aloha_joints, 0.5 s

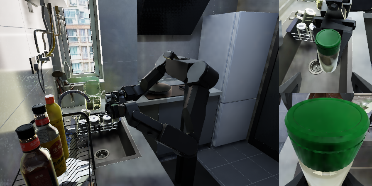R joints -37 24 36 -77 -54 64 37, 545 -20 162, -1 94 -35, 100 1 0, 41. L joints 33 -25 -25 97 65 -44 -65, 537 48 229, 18 -86 -47, -98 -19 -1, 68. Torso joints 40. Base. Camera 688 892 649, -29 -89 -34, -95 31 0
[0.582, -0.433, -0.431, 1.691, 1.131, -0.774, -1.137, 0.68, -0.654, 0.415, 0.630, -1.336, -0.938, 1.111, 0.652, 0.41, 0.040, 0.000, 0.000, 0.000]

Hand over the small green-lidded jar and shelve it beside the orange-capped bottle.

[0.585, -0.278, -0.489, 1.595, 0.962, -0.764, -1.077, 0.68, -0.654, 0.415, 0.630, -1.336, -0.938, 1.111, 0.652, 0.00, 0.040, 0.000, 0.000, 0.000]
